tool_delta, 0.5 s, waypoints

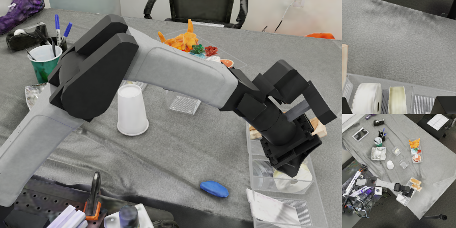R 246 525 482, 70 71 2, 4 -1 -100, 35. Camera 597, 0 62 78, 100 0 0

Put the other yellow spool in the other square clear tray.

R504503500500501500501
